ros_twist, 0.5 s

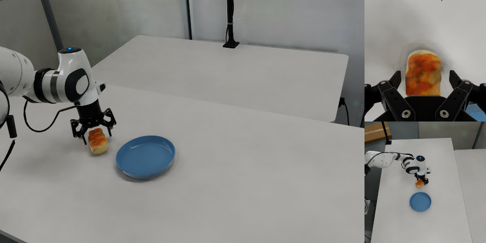R 621 213 23, 0 -1 -100, 82 -58 0, 88. Camera -23 -612 761, 67 47 -57, 52 -85 -10

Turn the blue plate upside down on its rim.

twist: {linear: {x: 0.000, y: -0.002, z: 0.000}, angular: {x: 0.00, y: 0.00, z: 0.00}}
gripper: {position: 0.088}
